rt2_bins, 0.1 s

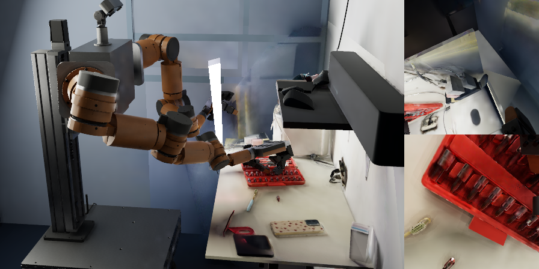R 630 10 22, 19 3 -98, -98 -6 -19, 12, tips -96 -83 139, -87 -100 139, -55 -105 135, -38 -91 41, -19 -109 34. L 427 506 133, 93 -2 -36, -10 95 -30, 151, tips -94 46 167, -183 207 116, -159 231 111, -37 91 43, -19 109 34. Camera 519 -1836 857, -10 93 -34, 99 11 0

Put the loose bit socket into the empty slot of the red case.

0 128 128 129 128 128 128 224 128 128 128 129 128 129 127 126 129 128 128 128 128 128 128 128 128 128 128 128 128 0 128 128 128 128 128 128 128 128 128 128 128 128 128 128 128
